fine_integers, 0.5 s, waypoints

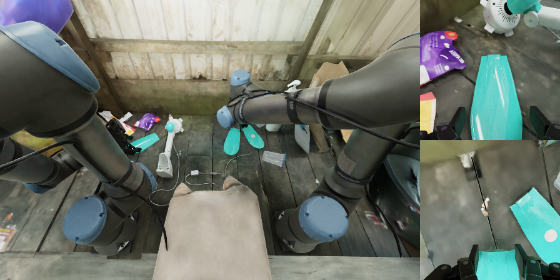R 475 -149 53, 1 -8 -100, -27 -96 7, 52. L 392 351 34, 39 -47 -79, -78 -62 -2, 88. Camera -118 0 765, 59 -2 -81, -1 -100 1
47517,-14929,5330,30359,-4142,349,5249,39166,35098,3440,24678,-11978,8597,8751

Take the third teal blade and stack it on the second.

45887,-5780,14846,29185,-9809,400,3971,38693,32209,15509,24600,-12021,8652,8759
